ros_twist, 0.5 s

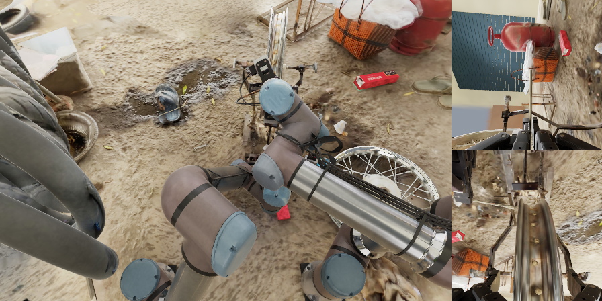R 543 -114 450, 76 -14 -63, 16 99 -3, 87. L 479 -220 338, 92 -38 -5, -6 -2 -100, 5. Camera -106 49 1092, 53 -1 -85, -1 -100 0

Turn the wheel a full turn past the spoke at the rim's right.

right_twist: {linear: {x: -0.020, y: -0.007, z: -0.034}, angular: {x: 0.01, y: 0.05, z: -0.02}}
right_gripper: {position: 0.087}
left_twist: {linear: {x: 0.000, y: 0.000, z: 0.000}, angular: {x: 0.00, y: 0.00, z: 0.00}}
left_gripper: {position: 0.000}
